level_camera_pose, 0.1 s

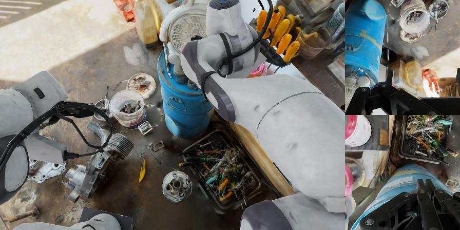R 170 708 388, 18 98 -11, -75 6 -66, 7. L -269 543 248, 10 87 48, -98 2 17, 88. Camera 1286, -1 93 37, 100 1 0
R543677347518598489425506434007 L433636312510587548402502517088

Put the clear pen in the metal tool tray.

R545663338518598492422509438000
